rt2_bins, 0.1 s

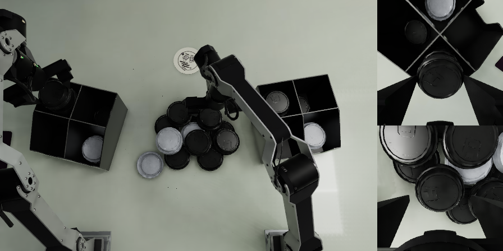R 378 -78 74, -11 7 -99, -7 99 8, 87. L 407 347 180, -1 0 -100, -50 87 1, 80. Camera 151 -2 856, 23 -1 -97, -2 -100 1

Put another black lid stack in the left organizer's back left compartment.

0 128 129 128 129 128 128 0 128 128 128 128 128 128 53
